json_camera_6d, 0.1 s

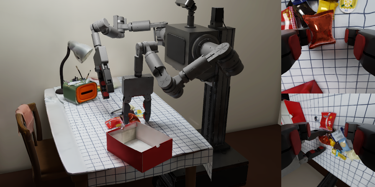R -199 2 2016, 23 94 -24, -30 30 91, 106. L -27 156 1981, -4 89 45, 97 -8 24, 106. Camera 851, 0 -94 -34
{"right": {"position": [-0.199, 0.002, 2.016], "rotation": [-0.927, 0.137, -0.348, -0.296, 0.298, 0.907], "gripper": 0.106}, "left": {"position": [-0.027, 0.156, 1.981], "rotation": [-0.250, -0.446, 0.859, 0.967, -0.080, 0.240], "gripper": 0.106}}

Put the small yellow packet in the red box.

{"right": {"position": [-0.198, 0.002, 2.016], "rotation": [-0.927, 0.138, -0.348, -0.296, 0.298, 0.907], "gripper": 0.106}, "left": {"position": [-0.011, 0.154, 1.986], "rotation": [-0.257, -0.446, 0.857, 0.966, -0.096, 0.240], "gripper": 0.106}}
